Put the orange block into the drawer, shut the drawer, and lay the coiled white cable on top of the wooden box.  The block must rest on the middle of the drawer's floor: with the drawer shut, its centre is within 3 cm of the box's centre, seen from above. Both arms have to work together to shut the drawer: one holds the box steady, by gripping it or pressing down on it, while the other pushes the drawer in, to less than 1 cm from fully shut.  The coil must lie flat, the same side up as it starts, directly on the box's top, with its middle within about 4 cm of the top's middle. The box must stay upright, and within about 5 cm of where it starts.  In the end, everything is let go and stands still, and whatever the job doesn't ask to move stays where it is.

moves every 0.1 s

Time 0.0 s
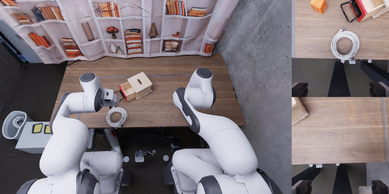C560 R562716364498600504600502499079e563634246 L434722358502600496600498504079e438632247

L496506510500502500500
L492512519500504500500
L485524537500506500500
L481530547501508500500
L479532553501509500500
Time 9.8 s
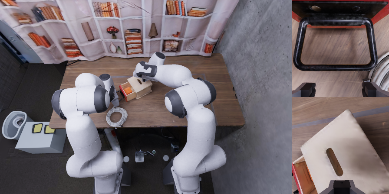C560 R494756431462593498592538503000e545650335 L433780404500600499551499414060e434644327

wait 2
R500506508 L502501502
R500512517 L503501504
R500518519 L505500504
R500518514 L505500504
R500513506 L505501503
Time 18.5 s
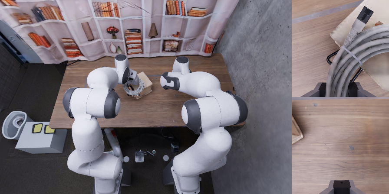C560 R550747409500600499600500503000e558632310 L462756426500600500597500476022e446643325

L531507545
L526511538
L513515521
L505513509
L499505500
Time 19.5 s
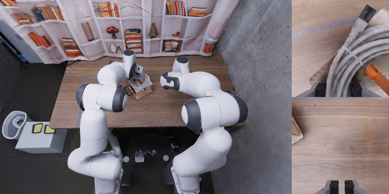C560 R550747409500600499600500503019e558632310 L471763439500600499597499477041e450654336

R500500500500500500540 L499500500501500500540
R500500500500500500540 L500499500501500500525
R500500500500500500533 L500485499500500500511
R500500500500500500521 L500471499500500500506
L496451489
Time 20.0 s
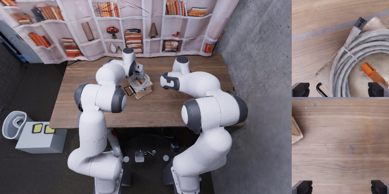C560 R550747409500600499600500503077e558632310 L470755439501600500597499476075e449650333

L491444479
L484456464
L480472456
L484491465
L491494479
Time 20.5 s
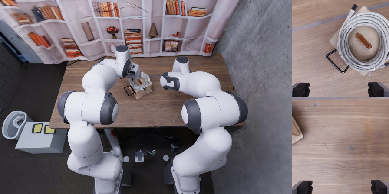C560 R550747409500600499600500503077e558632310 L464738423501600500597499477075e445637316

L497497494
L499500498
hold
hold
hold
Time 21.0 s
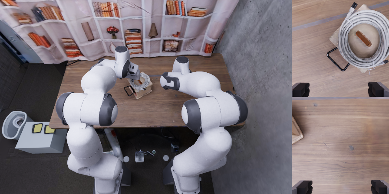C560 R550747409500600499600500503077e558632310 L464737421501600500597499477075e444636314

hold
hold
hold
hold
hold
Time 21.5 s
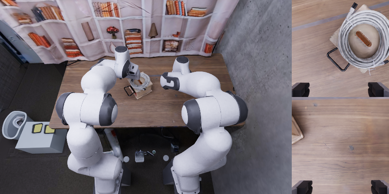C560 R550747409500600499600500503077e558632310 L463737422501600500597499477075e444636314

hold
hold
hold
hold
hold
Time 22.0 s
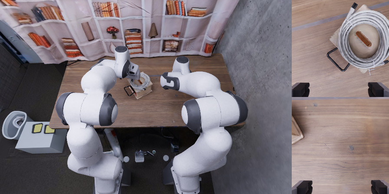C560 R550747409500600499600500503077e558632310 L463737422501600500597499477075e444636314

done
